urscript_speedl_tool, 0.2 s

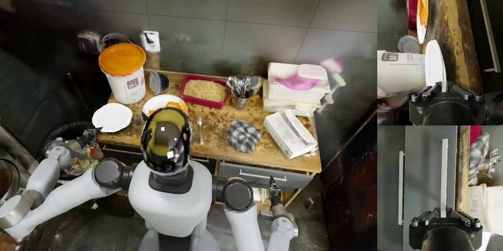R 427 1261 585, 8 26 96, 2 -97 26, 13. L -481 1174 840, 41 38 83, -17 92 -35, 12. Camera 1205, 0 81 59, 100 0 0

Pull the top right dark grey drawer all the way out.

speedl(in_tool([0.002, -0.010, -0.037, 0.00, 0.00, 0.00]), a=5) # right
rq_move(255) # right
speedl(in_tool([0.002, -0.012, -0.003, 0.05, 0.00, 0.01]), a=5) # left
rq_move(255) # left
